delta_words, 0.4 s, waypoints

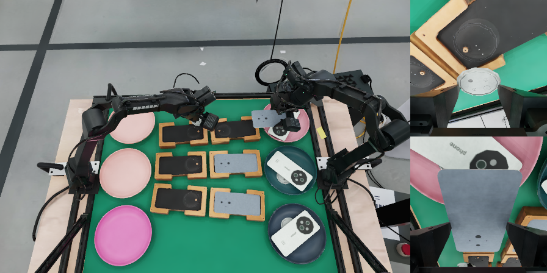R 253 886 497, -42 91 -4, 8 0 -100, 73. L -44 924 516, 20 93 32, -87 2 49, 52. Camera 989, -2 91 42, 100 2 0

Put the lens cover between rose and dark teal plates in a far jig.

R right 0 tipaway 0 close 41 L right 87 down 12 near 31 tipaway 2 cw 21 tipright 1 close 40
